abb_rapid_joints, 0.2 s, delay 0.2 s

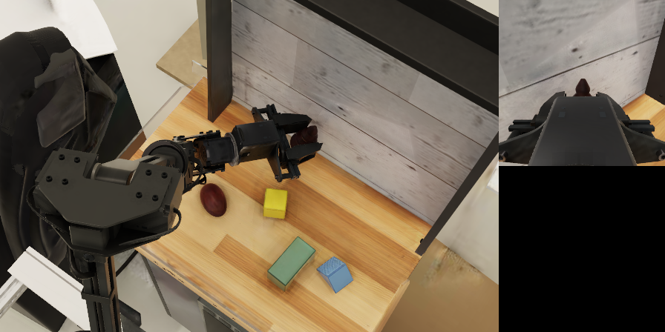R joints 24 22 36 -107 61 151, 372 21 102, 78 -57 -27, -60 -80 -4, 31. Camera 14 -150 853, 35 25 -90, 58 -82 0
MoveAbsJ [24.3,21.8,36.2,-106.5,60.6,150.7], vmax, fine, tool0;
g_MoveTo 31.3;

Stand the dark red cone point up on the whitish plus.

MoveAbsJ [23.8,30.6,41.7,-132.3,75.5,166.7], vmax, fine, tool0;
g_MoveTo 11.8;
